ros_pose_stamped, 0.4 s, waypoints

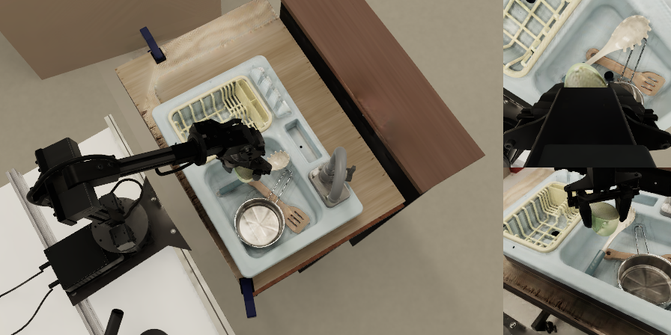R 246 -41 144, 0 0 -100, 64 -77 1, 43. Camera 110 -278 1031, 16 25 -96, 84 -54 0
pose: {position: {x: 0.2456, y: -0.0412, z: 0.1439}, orientation: {x: 0.940, y: 0.341, z: 0.001, w: 0.003}}
gripper: {position: 0.0430}

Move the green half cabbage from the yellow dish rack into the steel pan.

pose: {position: {x: 0.2301, y: -0.0962, z: 0.1186}, orientation: {x: 0.971, y: 0.237, z: 0.004, w: 0.006}}
gripper: {position: 0.0269}
